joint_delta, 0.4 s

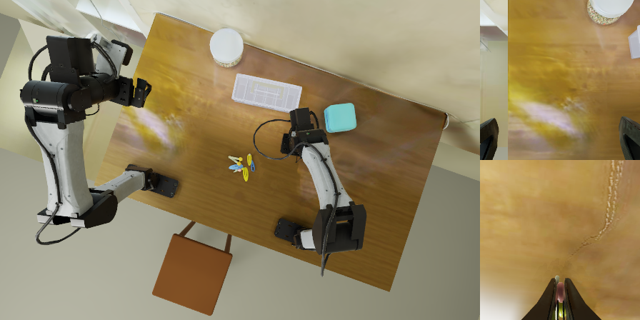R joints 27 106 70 -53 1 17, 294 -151 36, 2 0 -100, 17 -99 1, 8. L joints 13 77 98 -85 7 11, 271 345 308, 46 0 -89, 2 -100 1, 98. Camera 157 -3 942, 3 2 -100, 34 -94 -1

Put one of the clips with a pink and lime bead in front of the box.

R482476487525509498497
